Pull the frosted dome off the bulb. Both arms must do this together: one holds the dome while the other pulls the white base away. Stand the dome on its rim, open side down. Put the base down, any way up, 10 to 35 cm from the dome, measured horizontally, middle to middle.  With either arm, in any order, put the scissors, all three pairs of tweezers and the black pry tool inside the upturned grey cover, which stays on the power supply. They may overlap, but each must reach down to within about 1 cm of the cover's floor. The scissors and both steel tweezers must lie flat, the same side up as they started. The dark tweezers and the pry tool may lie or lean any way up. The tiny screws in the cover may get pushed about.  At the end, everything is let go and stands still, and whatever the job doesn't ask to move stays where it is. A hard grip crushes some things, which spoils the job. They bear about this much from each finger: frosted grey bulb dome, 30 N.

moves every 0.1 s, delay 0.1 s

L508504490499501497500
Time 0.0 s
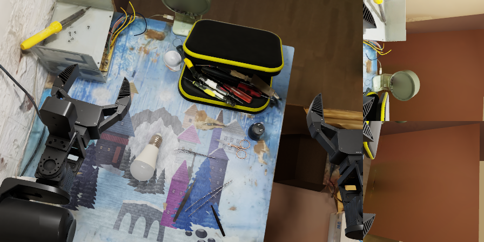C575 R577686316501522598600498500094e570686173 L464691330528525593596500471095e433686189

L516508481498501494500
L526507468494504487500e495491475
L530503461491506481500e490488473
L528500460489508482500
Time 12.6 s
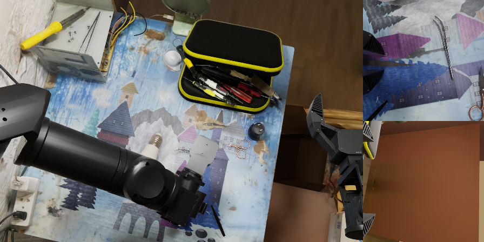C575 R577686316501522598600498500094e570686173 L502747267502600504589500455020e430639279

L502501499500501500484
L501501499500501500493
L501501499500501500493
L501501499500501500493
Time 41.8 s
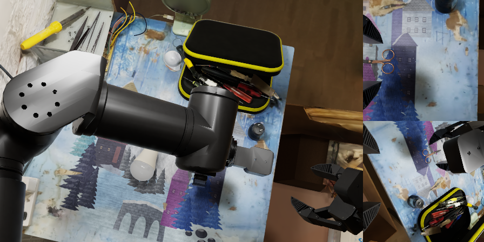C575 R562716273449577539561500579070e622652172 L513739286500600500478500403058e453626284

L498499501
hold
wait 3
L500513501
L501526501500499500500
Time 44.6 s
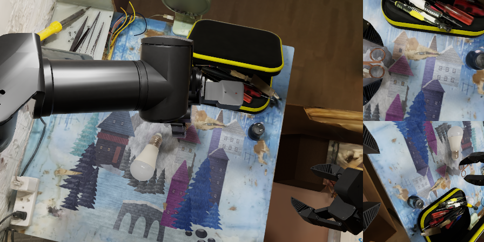C575 R562716272449577539561500579070e622652172 L501731311505600494491495401049e440623284

L469483565502491497490
L473487567502492497490
L474491568502493497490
L469491557502496499490e514515500
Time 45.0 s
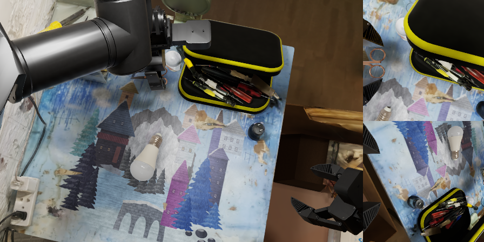C575 R562716272449577539561500579070e622652172 L488724339511599496503496400049e437621284

L460491547501498502490
L450487533501499504490
L441485523503501506490
L437490513502502506490
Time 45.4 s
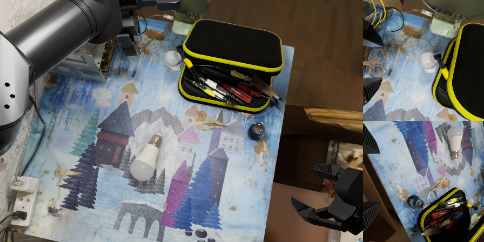C575 R562716272449577539561500579070e622652172 L471721355508600497503497400049e439625284

L438495509502502506490
L459506504501502505490
L476511503501501503490
L491513500e499513498
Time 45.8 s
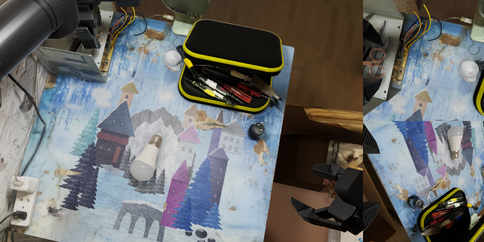C575 R562716272449577539561500579070e622652172 L451721359501600499501499400049e432625282

L496512500e501512498
L500506500500499499514
L499502501500499500510
L502499502501500500508
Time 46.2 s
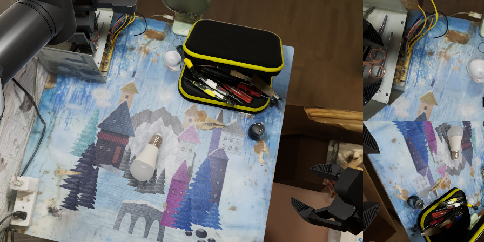C575 R562716272449577539561500579070e622652172 L448725359500600499500499400052e432628282

L503499502
L503498501
L501497502
L501498502
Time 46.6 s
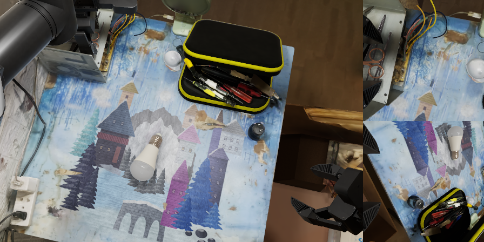C575 R562716272449577539561500579070e622652172 L449725359500600500500500400057e432628282

L500498502
hold
hold
hold
hold
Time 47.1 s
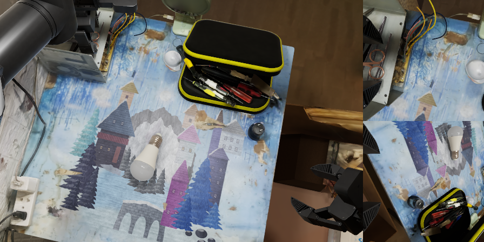C575 R562716272449577539561500579070e622652172 L449725359500600500500500400057e432628282

hold
L502489501500502500500
L504477503500503500500
L509476508501508500500
L513482511502513500500
L520493509502519499500
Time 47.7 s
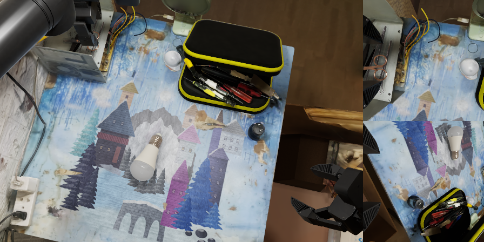C575 R562716272449577539561500579070e622652172 L452717361500600501491501400057e432624283

L526498507503522499500
L525505498501523499500
L525508489500525499500
L521508479498525499500
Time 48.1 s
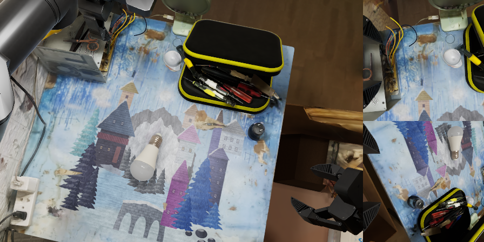C575 R562716272449577539561500579070e622652172 L462716363503600504460505408057e435625283

L520507471497525499500
L515505467497524499500
L514505462497524499500
L514506459497524499500e480497495
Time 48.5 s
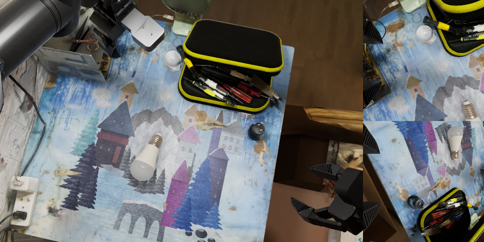C575 R562716272449577539561500579070e622652172 L470718351505600499430503429057e432623283

L514506458496524499500e484500496
L517508458495524498500
L515511459496525499500
L511512462497524500500
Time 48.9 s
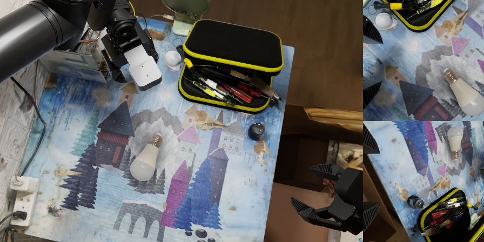C575 R562716272449577539561500579070e622652172 L476721334505600492409501458057e428622282

L511512463497524500500
L512512465497525500495
L513512465497525500495
L512513465498525500495
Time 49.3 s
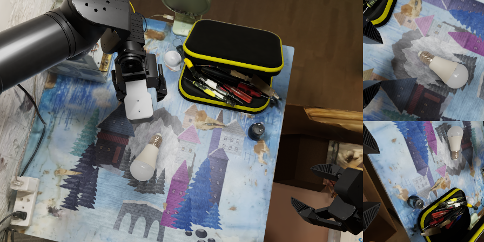C575 R562716272449577539561500579070e622652172 L480725320501599488400500492056e429622282

L510514464497525501500
L510514464497524501500
L509515467498523500500e509511501
L507517474498517500500e507513500
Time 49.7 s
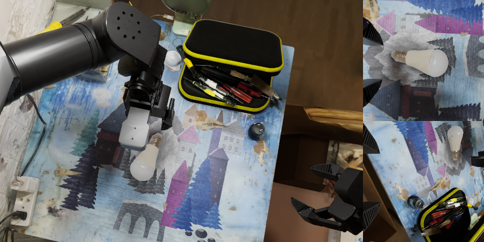C575 R562716272449577539561500579070e622652172 L483730308495599487404499526052e433623283

L508518480498511500500
L504511490499506500500
L501504495
L500501498
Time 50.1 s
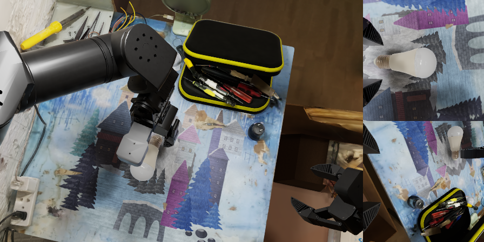C575 R562716272449577539561500579070e622652172 L485735302494599486408500540052e436627283

L500501498
L500501498
L500501498
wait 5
L500514500
L500528501
L500530499
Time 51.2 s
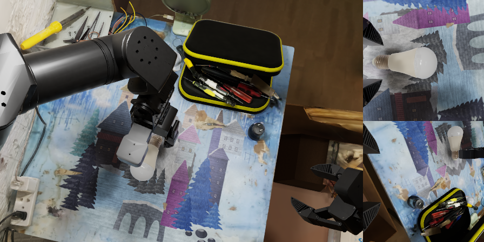C575 R562716272449577539561500579070e622652172 L485738302494599486408500540052e437628283

L500524499
L500513500499500500460
L500505500499500500460
L500500501500500501460
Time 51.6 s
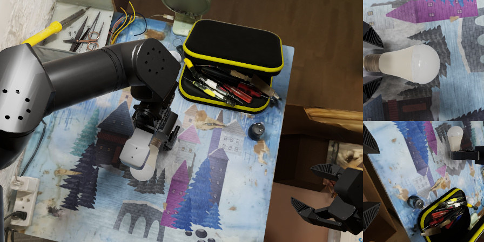C575 R562716272449577539561500579070e622652172 L485746302494599485408500540038e440634282

L501500500501500501470
L501500500501500500470
L501500500500500499470
hold
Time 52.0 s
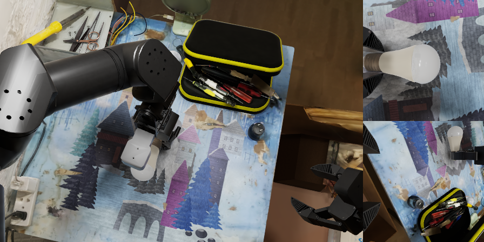C575 R562716272449577539561500579070e622652172 L486746301494599486408500540032e441634282

L498500501
hold
hold
L497491499497499499490
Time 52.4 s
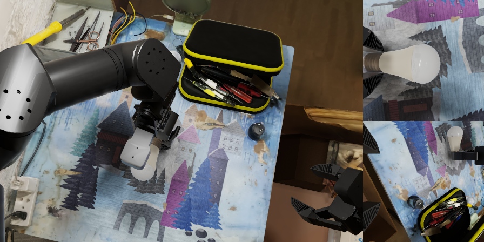C575 R562716272449577539561500579070e622652172 L485746302494599486408500540032e440633282

L495481499495497497490
L491473501491493495490
L489471499486490493490
L490472500485486493490e496505498
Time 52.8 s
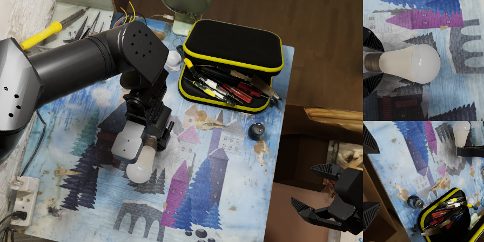C575 R562716272449577539561500579070e622652172 L483739299500596473406510534032e438632282

L491473500485483494490e498508498
L497478497486481496490
L499481498487480500490
R489498503501501501500 L506487498488480503490
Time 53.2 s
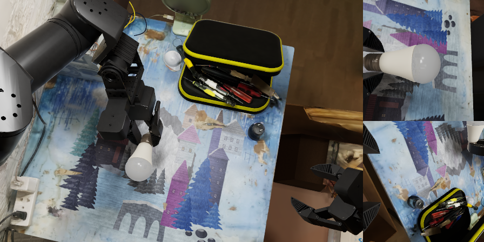C575 R562716272449577539561500579070e621653172 L482728297517587454403522506032e437633282

R477497505 L510493501490479505490
R458492507504503504500 L518498500491479505490
R447489510506505507500 L521501500491479504490
R439487509506505508506 L524505501492479504490
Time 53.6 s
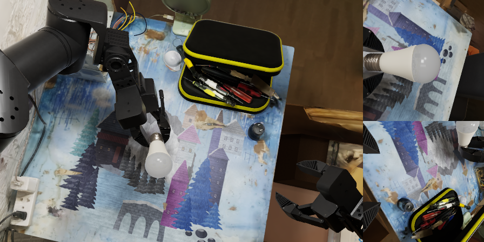C575 R554715275449575543564499577070e619657174 L487725297526582449404515476032e434633281

R439487511506506508506 L524508502493479505490
R440486511506506507508 L525507502494479505490e491498498
R443488510505506506505 L524507502495480504490e491498498
R456493510503504505500 L523502501497485502490
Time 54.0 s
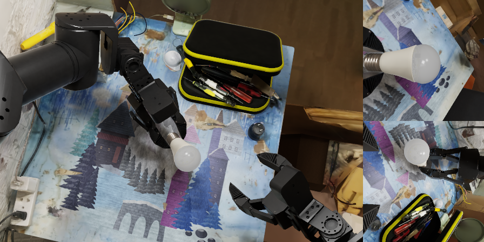C575 R531711280447566554571499570075e605672178 L497728298535580451416504446032e432632281

R469500509501502503500 L519499498498490502490
R487503507 L510496501499495501490
R494501502 L503497501
L500499502
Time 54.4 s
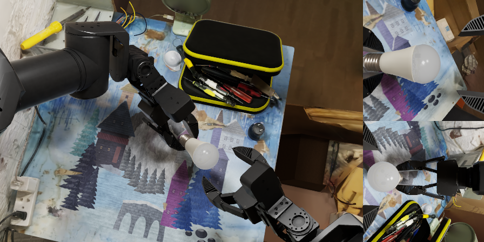C575 R518709283447562558574501568078e595680183 L504729298541579454426499433031e431630281

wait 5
R495506504
R490513508
R486517510500500501493
R486518512500500500493
